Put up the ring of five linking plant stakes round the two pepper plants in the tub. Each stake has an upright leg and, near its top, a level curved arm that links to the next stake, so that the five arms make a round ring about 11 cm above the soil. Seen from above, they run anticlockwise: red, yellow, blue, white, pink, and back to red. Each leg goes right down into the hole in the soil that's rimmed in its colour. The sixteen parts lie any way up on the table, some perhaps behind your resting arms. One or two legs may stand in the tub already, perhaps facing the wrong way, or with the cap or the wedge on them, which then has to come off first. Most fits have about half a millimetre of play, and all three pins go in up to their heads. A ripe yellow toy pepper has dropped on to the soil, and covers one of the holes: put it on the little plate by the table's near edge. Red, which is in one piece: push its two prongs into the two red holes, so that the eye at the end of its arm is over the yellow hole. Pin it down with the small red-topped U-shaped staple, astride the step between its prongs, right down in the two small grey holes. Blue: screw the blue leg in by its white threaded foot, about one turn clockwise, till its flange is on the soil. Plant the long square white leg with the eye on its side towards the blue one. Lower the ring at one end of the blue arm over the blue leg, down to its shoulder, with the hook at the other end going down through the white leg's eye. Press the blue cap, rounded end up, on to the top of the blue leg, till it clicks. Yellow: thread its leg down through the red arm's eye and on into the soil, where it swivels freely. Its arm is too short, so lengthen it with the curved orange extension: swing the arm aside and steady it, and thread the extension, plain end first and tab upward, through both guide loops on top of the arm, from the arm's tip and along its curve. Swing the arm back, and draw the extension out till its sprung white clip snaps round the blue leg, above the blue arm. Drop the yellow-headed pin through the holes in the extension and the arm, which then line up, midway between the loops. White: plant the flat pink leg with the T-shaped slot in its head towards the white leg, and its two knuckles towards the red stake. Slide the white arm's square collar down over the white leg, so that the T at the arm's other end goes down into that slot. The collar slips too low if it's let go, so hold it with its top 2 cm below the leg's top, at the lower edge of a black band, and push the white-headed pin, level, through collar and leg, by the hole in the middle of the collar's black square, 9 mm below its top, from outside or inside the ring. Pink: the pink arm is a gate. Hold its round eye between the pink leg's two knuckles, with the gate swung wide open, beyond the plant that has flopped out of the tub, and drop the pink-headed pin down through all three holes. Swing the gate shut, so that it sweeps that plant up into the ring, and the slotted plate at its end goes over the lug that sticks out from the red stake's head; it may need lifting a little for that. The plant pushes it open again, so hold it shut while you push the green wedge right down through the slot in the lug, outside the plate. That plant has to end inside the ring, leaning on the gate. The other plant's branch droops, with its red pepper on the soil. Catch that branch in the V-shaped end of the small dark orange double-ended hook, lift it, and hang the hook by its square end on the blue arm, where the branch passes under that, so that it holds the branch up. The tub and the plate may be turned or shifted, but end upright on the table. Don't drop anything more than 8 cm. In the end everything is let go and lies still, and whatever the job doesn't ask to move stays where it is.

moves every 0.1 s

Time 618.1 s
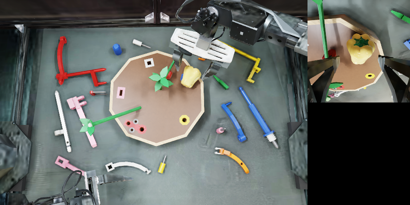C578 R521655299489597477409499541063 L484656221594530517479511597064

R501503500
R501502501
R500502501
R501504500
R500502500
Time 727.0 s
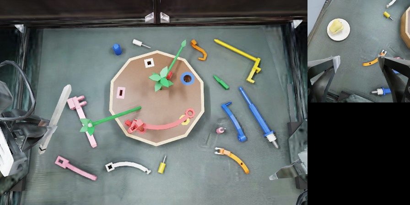C578 R559625223452586481537500407062 L446618259559576526440521577010

L526484486514519505491
L526487486514518505491
L527487485514518505491
L529489484514518505491
L529489484514518505491
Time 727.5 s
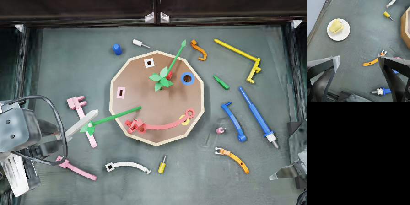C578 R559625223452586481537500407062 L456614254559577526461498592010

L530491483515518505491
L531492482515518505491
L532493481515518505491
L532493481515517505491
R495492500498502503500 L532495481515516506491
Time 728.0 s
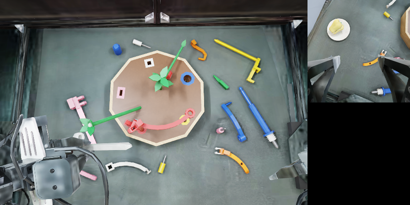C578 R559625223452586481537500407062 L467613248557577528487475596010

R490484501495505506500 L532495480515516506491
R482480501492511508500 L531496480515516505491
R474478502490515508500 L530497481515516504491
R470481502489517507500 L530498481515516505491
R468484504488518506500 L529498482516516505491
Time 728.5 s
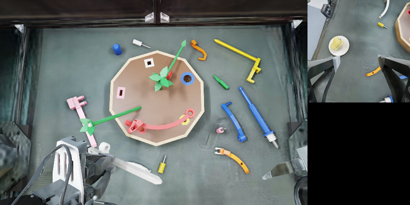C578 R550619224442579480520490403062 L479615242555577533513453587010

R467487506488518506469 L528499482516516505491
R466488508488518505469 L528499481516515504491
R466489509488518505481 L526500482516515504491
R466489509488518505500 L525501483516515505491
R467491510488518505500 L524502482516514505491
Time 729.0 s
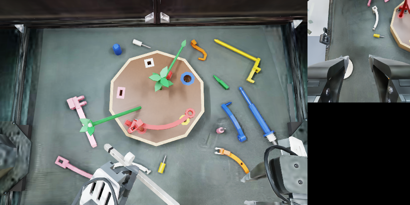C578 R537617226434573483494472404032 L489618236554574539537437568010

R467492511488517505500 L523502483516514505491
R466493514488517505500 L522504483516514505491
R466493515488518505500 L521504485516514505491
R466494517488518505500 L519506486516513506491
R465494517488517505500 L519507486516513506491
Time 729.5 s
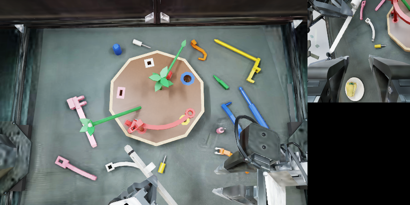C578 R523617232427567488471454416032 L497624232553571547558429541010

R464495519488517505500 L517510487516512507491
R464497521488518505500 L515512487515512507491
R465498520489516505500 L512512489514511507491
R469499518491513505500 L510509490512509506491
R473498516493511504500 L508507491510508504491
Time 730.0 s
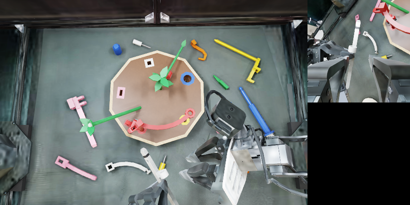C578 R509620239423564494455439435032 L501633230550567554572433516010

R482495511496507504500 L506501492506505502492
R485496508498505503500 L504499493504504501491
R486497507498503502500 L504499494503504500492
R486498507499503502500 L504499493503504500491
R488496506499502502500 L503499494502503500491
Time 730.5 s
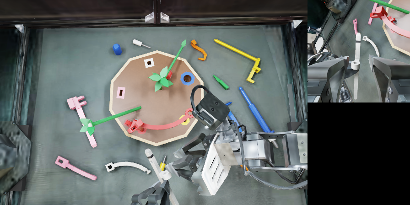C578 R503623241423564496450436441032 L502636230550566556576436508010

R490495506500502502500 L502499494502503500491
R490495506500502502500 L502498494502503500491
R490494505500502502500 L502499494502503500491
R490494506499502502500 L501499494502503500491
R493493505 L501497494
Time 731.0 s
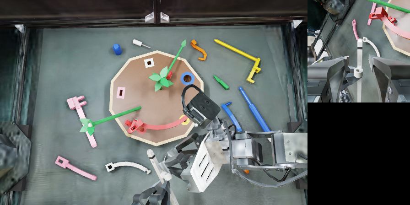C578 R500625242424565496448436444032 L503638230549566557578437505010

R495492505 L501496494
R497491504501500503500 L501496495
R497489503502500503500 L500495495
R497489503502500503500 L500495495
R498490502 L500495495
